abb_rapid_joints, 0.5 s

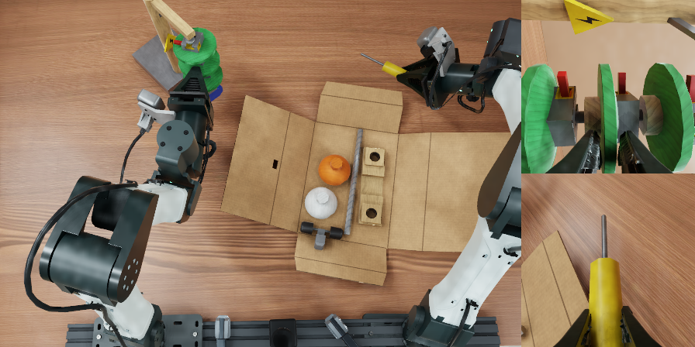R joints -16 125 93 -38 -53 -57, 489 -252 96, 43 73 -54, 80 -58 -14, 20. L joints -17 105 34 70 -12 -92, 456 152 171, 100 -7 -2, 2 0 100, 9. Camera 20 2 890, 32 4 -95, -1 -100 -5
T_ROB_R: MoveAbsJ [-15.7,124.6,92.7,-37.7,-53.3,-56.5], vmax, fine, tool0;
T_ROB_R: g_MoveTo 19.8;
T_ROB_L: MoveAbsJ [-17.3,105.3,34.2,69.7,-12.1,-92.1], vmax, fine, tool0;
T_ROB_L: g_MoveTo 9.0;

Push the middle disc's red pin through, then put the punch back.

T_ROB_R: MoveAbsJ [-23.3,129.1,96.5,-36.1,-55.0,-62.0], vmax, fine, tool0;
T_ROB_R: g_MoveTo 0.0;
T_ROB_L: g_MoveTo 0.0;
